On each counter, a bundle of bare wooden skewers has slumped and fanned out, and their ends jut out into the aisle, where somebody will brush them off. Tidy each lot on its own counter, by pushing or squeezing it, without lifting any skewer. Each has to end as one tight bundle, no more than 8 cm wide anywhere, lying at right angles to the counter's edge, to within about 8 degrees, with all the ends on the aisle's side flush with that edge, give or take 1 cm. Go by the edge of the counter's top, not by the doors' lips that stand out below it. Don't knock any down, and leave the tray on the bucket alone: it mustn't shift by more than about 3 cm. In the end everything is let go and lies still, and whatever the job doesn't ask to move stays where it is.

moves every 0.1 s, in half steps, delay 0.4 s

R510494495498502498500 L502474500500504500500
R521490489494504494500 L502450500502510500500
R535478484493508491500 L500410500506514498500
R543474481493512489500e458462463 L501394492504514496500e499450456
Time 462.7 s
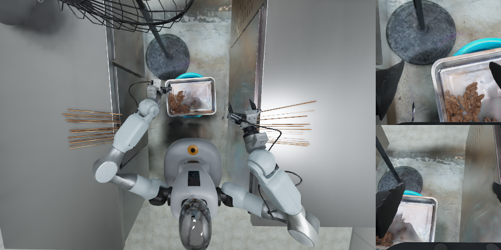C598 R558685256488560579599499516092e621645122 L455759287510583555599498485093e399665175

R548470477493512489500e407428426 L501384486506512496500e506440448
R550472473493512491500 L493386480506508498500
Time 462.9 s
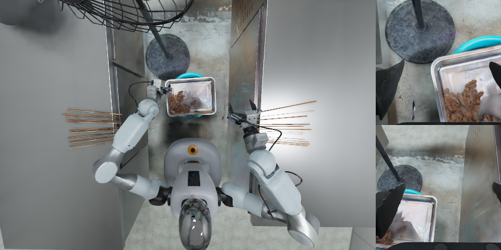C598 R560684255490562578599497515092e620644121 L456755287512583555598498482093e398664173

R562470472494514494500 L490396467504506498500
R566474470496516496500 L495398462502504496500e535416428
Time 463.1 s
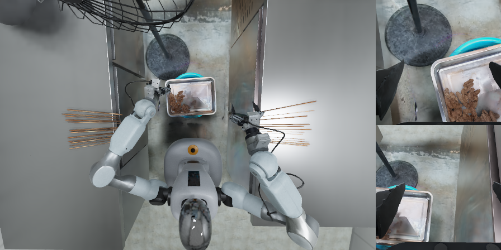C598 R563682253495564576599495511092e615640118 L456745285517582555597496476093e398660169

R566476468496516496500 L491398453502502498500e562396414
R558480466496512498500e348478472 L481398451504500500500
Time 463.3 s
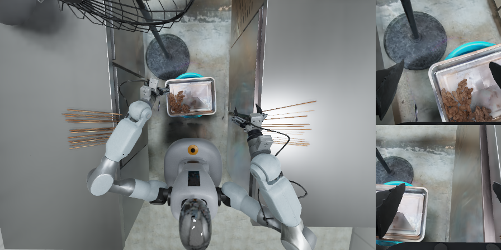C598 R566680250498567574599493510092e601632110 L456733284519581556596497473093e398655163

R561482464498512500500e385492480 L474406444504498498500
R559484462500512504500 L472410438504496498500
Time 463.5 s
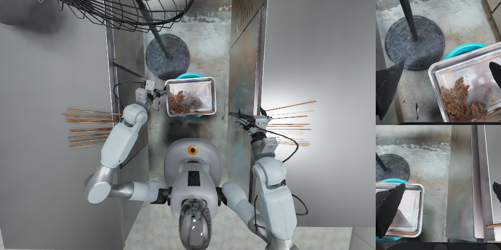C598 R572677246502569573600492505092e579624101 L456720278522580556595494471093e402645154

R553490461502512506500 L468416434504492498500
R549494459502510506500 L467422432504492498500e599444396
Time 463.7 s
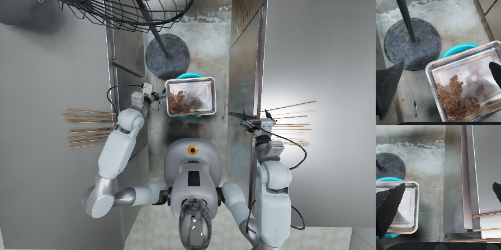C598 R576676244504569572600492503092e569622099 L455712275523579557595494470093e407638147

R543500457501506508500e492508471 L461428425504492496500e599458398
R543500455501506508500 L455430423504490496500
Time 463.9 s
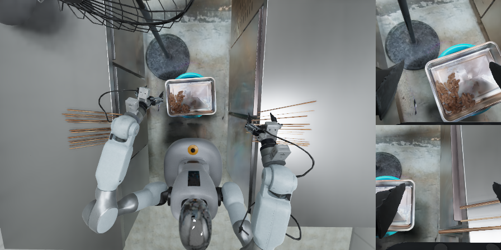C598 R581674240505570572600493499092e560622097 L453703269524578558595493471093e414630137

R541504455503506508500 L449438418504488498500
R541506455505504508500e548522445 L446444414506486498500
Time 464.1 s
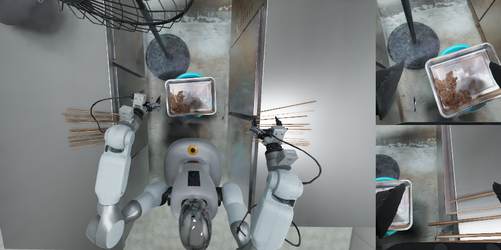C598 R586674237506569572600496496092e557622095 L451695262523577560596492473093e424625127

R535510454507502509500e567528434 L440454414506486498500
R531514454507502509500 L438464414506488498500
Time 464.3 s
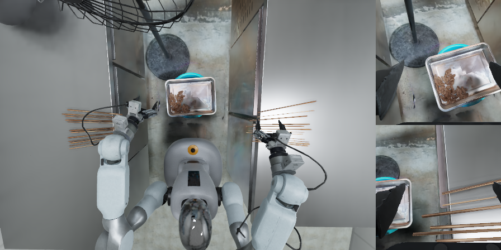C598 R591674231506569572600499494092e556624091 L446686252523575562597491476093e436621115

R529516454506500506500 L434474413506488498500
R531518454506500504500e546538441 L428480411508488497500
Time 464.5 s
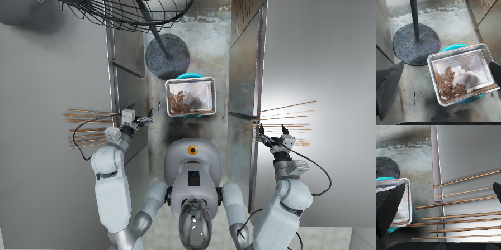C598 R594674228505568573600500492092e560625087 L442681246521574564597491479093e443620108

R527520454508500505500e546544437 L424490415510488499500e478536406
R525522454510498505500 L423498417510488499500
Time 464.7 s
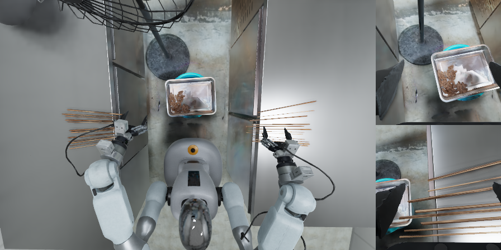C598 R597675223504566575600503492092e565628081 L436677237518572567598491483093e448621099

R525524454508498503500 L423510421510490499500
R523524455508498503500 L423516427510492499500
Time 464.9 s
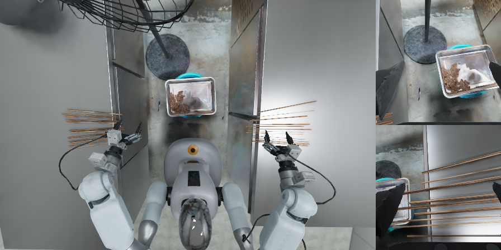C598 R601676219503565576600505492092e569631075 L429674228516570570599491487093e448624091

R521524455508496501500 L421526430510492499500
R523526455508496499500e501544452 L418530432512492501500
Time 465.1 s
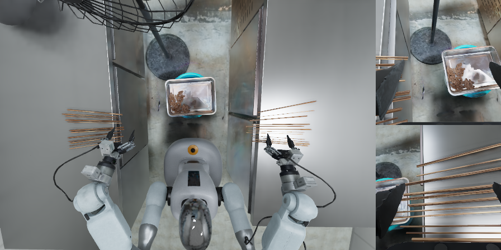C598 R604678214503562578600506492092e573636069 L421674220513567573599491491093e446628082

R521526455508496499500e491542455 L418538436512494501500
R523530453508496497500 L418542440512496501500
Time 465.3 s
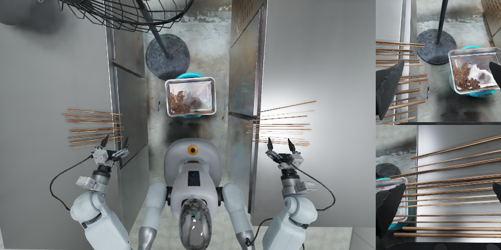C598 R606681210502560580600506493092e575641064 L412675212510565576599492494093e444633074

R519526459508496497500 L425544451510496501500
R514524465506496498500e486536467 L435540457510496503500e488534469
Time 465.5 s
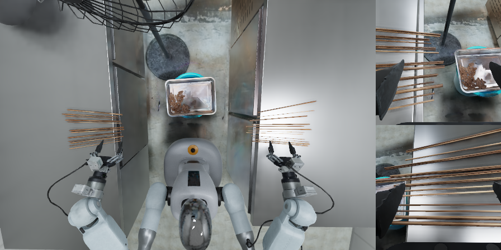C598 R609683205501558582600505495092e576645059 L403677206507562579600493496093e441638067

R510520471504498496500e479522479 L448536466508498503500e493522480
R514518473504498496500 L454534471506498500500
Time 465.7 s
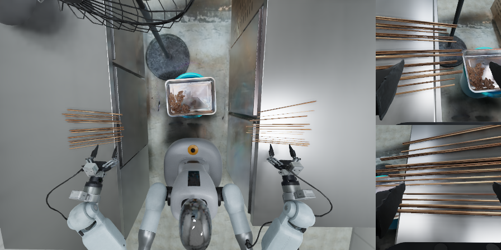C598 R611686200501556583600503496092e576650054 L395682200505558581600495497093e438643061

R507514480 L465524480
R505510486504498498500e491512489 L473518486504500500500
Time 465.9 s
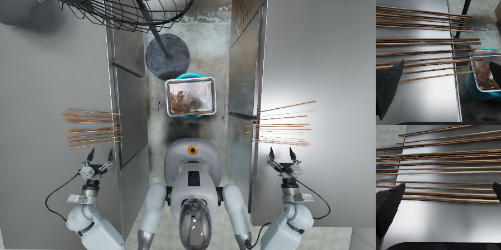C598 R613688197500554584600502498092e575654051 L388685195503555583600496498093e436647057

R501508492e486502495 L481510491
R502506494 L488508493
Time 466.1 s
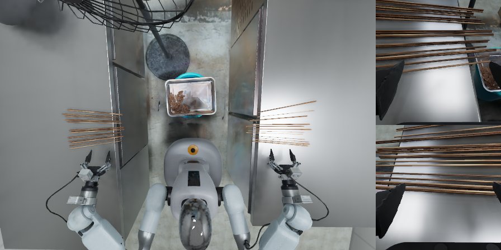C598 R614690194501553585600500499092e574656049 L383689192502554584600497499093e435649056

R500502496 L496502498
R500500498
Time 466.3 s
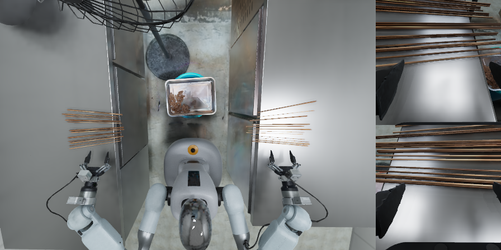C598 R615690193500552586600500500092e573658048 L380691191502553585600497499093e433651055

hold
hold
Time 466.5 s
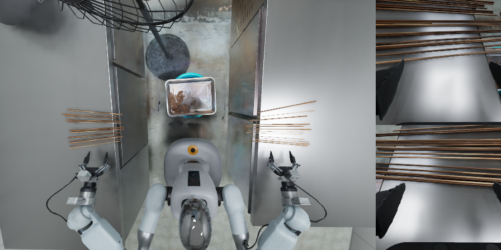C598 R615691192501552586600499500092e572658047 L379692190502552585600497499093e433652054

hold
hold
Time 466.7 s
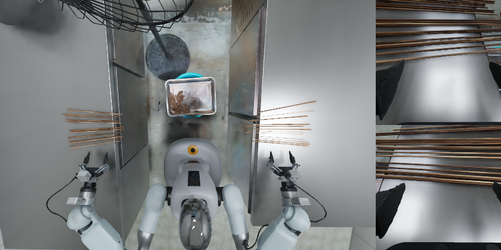C598 R615691192501552586600499500092e572658047 L379692190502552585600497499093e433652054

hold
R500504500 L494504498
R500508498 L490506497
R500508498 L492506497
R500506498 L492506497
R500508498 L490508497
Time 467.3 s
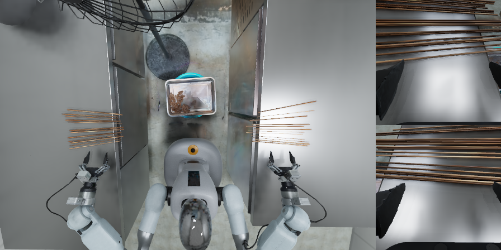C598 R615691192501551586600499500092e572658047 L378692190502552585600497499093e432652054

R500506498 L492506497
R500506498 L492504497
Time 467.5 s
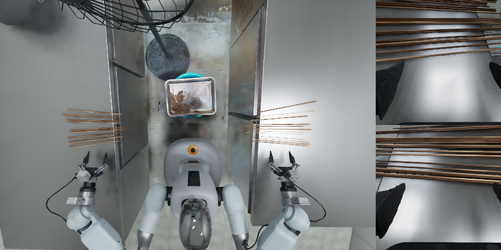C598 R615692192500552586600499500092e572659047 L377693190502552585600497499093e432652054

R500508498 L490506495
R500508500 L492506497
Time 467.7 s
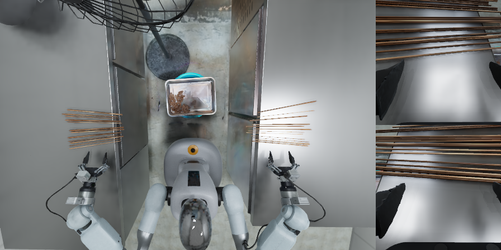C598 R615693191500551586600499500092e572659047 L377693189502552585600497499093e431653054

R500508500 L496508500
R502510500 L498510500
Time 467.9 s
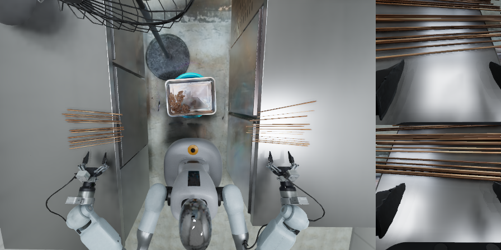C598 R615693191500551586600499500092e572659046 L376694189502552585600497499093e431653054

R502512500 L500512498
R500512500 L502514500
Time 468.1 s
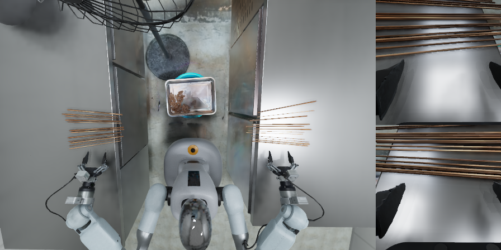C598 R615694191500551586600499500092e572660046 L375695189502552585600497499093e430653054

R500512500 L502514500
R500514500 L502516500
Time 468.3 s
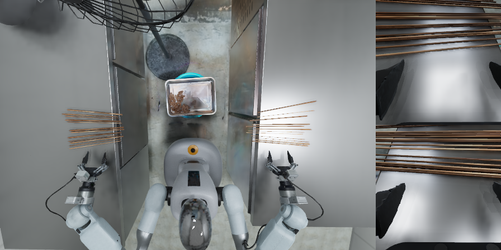C598 R615695191501551586600499500092e572660046 L374695189502552585600497499093e430653054

R500514500 L502514500
R500514502 L504514500
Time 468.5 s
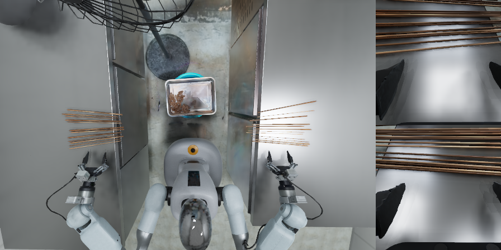C598 R615696191501551586600499500092e572660046 L375696189502552585600497499093e430654054

R500512502 L502514500
R498512500 L502516500
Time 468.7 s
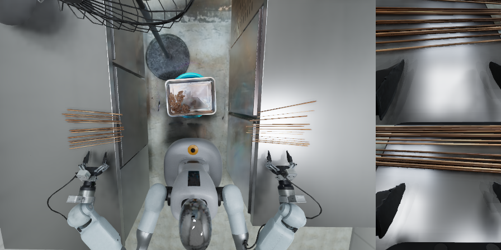C598 R615697191501551586600499500092e573661046 L374697189502552585600497499093e430654053

R500514500 L502516500
R500518500 L504516500
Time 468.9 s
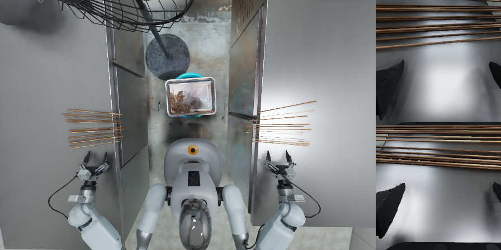C598 R615699191501551586600499500092e573661046 L375698189502552585600497499093e429654053

R500500500500500500500 L500500500500500500500
R500500500
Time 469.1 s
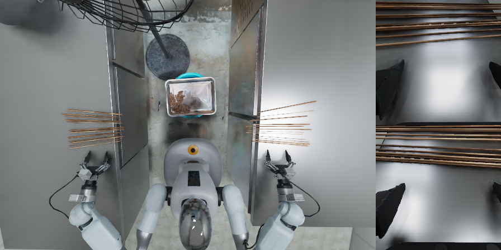C598 R615699191501551586600499500092e573661045 L374699189502551586600498499093e429655053

hold
hold
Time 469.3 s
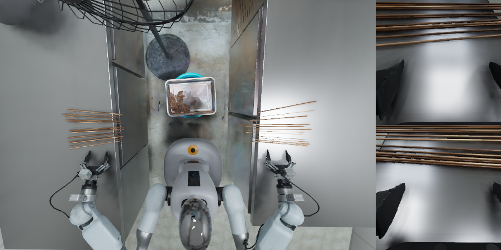C598 R615699191501550587600499500093e573662045 L374699189502551586600498499093e429655053

hold
R500504504 L502504504
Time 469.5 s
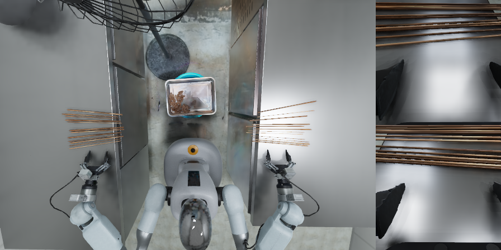C598 R615699191501550587600499500093e573662045 L374699189502551586600498499093e429655053

R498508506496500502500 L506508506498498500500
R499508522 L504508524
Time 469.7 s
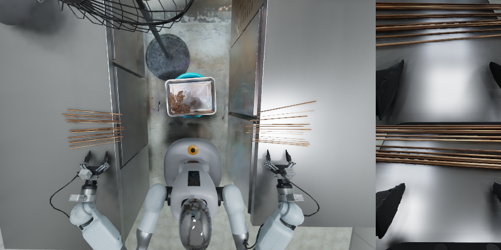C598 R615699191501550587600499500093e574662045 L374699189502551586600498499093e429655053

R497508538 L505508538
R497506544 L505506546
R497506544 L503504546
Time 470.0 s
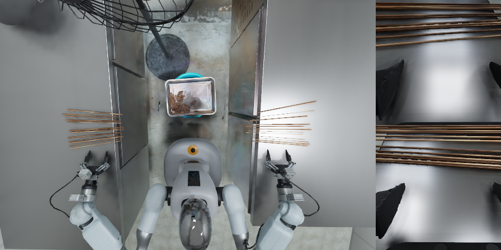C598 R615699192501550586600499500093e574661046 L374699189501551586600498500093e429655053

R497508544 L503504546
R497502544 L503506546
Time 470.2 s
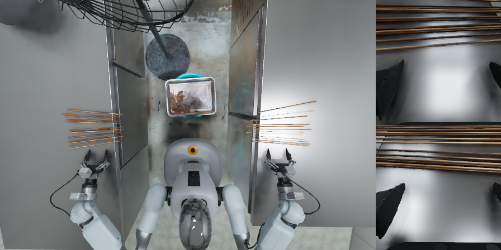C598 R616699196501551586600500499093e577659048 L375699193501551586600498500093e427654055

R497506544 L501510546
R497504546 L501510546
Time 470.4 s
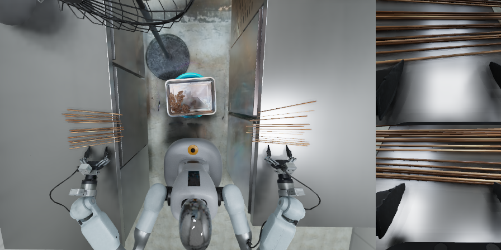C598 R616699201501551586600500499093e581655052 L375699199501551586600498500093e423652058

R497508546 L501510546
R497508544 L503512546
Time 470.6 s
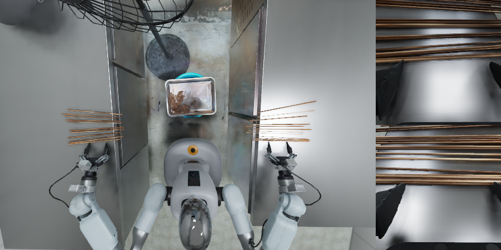C598 R615699204501551586600500500093e584653054 L375699203501551586600498500093e420651060

R499506544 L503512546
R499506544 L501510546
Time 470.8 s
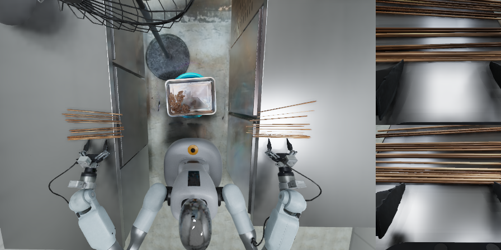C598 R615699209501551586600500499093e587651058 L375699208501551586600498500093e417650063

R499504546 L501514544e475482542
R497502544 L501512544e477482543
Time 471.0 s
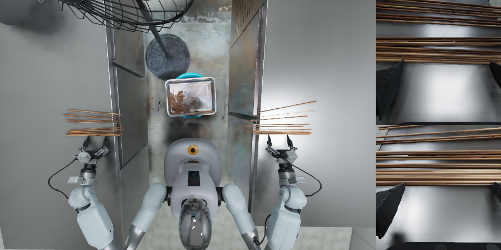C598 R615699213501551586600499500093e590648062 L375699212501551586600498500093e414649067

R497502544 L501516544
R499498546 L501516546
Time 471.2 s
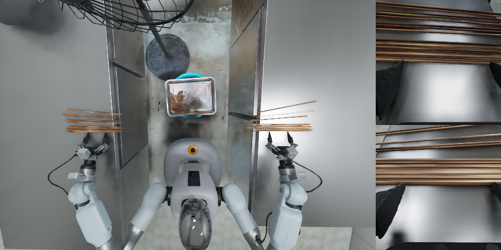C598 R615699218501551586600500500093e593646066 L375699217501550586600498500093e411647070

R499500546 L501518544
R501502546 L501512544
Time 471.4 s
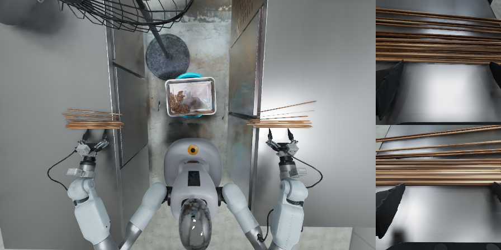C598 R615699222500551586600500500093e596644070 L375699222501550586600498500093e409646074

R501500546 L501510544
R501502546 L501510544
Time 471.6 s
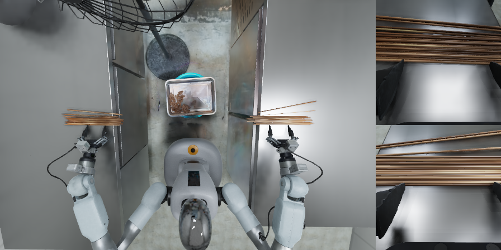C598 R615699227500552586600500500093e598643074 L375699227501550587600498500093e406645078

R499506542 L499506540
R500506536 L500504534
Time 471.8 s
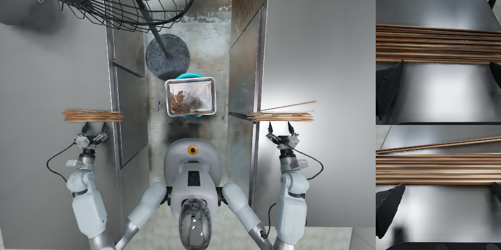C598 R615699231500552586600500500093e601641079 L375699232501550586600498500093e404645082

R500506530 L498508528
R501508518 L499508516
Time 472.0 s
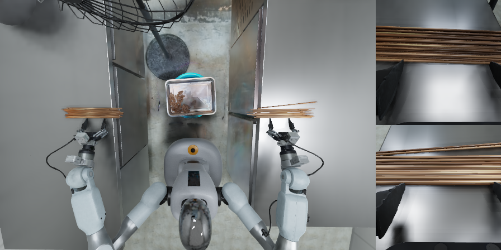C598 R615699236500552586600500500093e603640083 L375699236501551586600498500093e401644086

R499508512 L499510514
R499508512 L499508514
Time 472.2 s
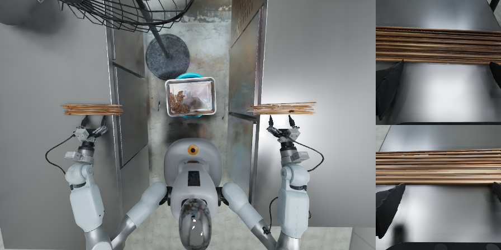C598 R615699239500551586600499500093e604639086 L375699240501551586600498500093e400644089

R499506514 L501508514
R499508514 L499508514
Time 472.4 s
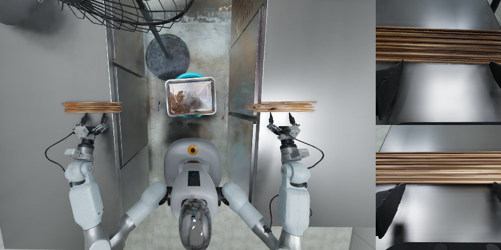C598 R615699242500551586600499500093e605639089 L375699242501551586600498500093e399644091

R499504514 L499508514
R499504514 L499508514
